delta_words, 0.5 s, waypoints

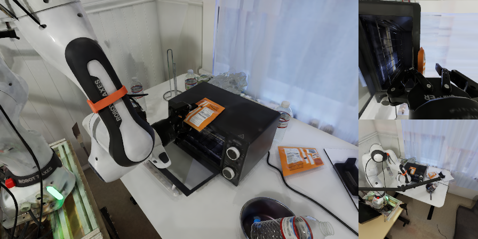R 24 406 535, 73 4 68, 3 -100 3, 64. Camera 632, -4 62 78, 100 6 0

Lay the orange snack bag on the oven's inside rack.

R down 1 away 2 tipaway 0 close 36
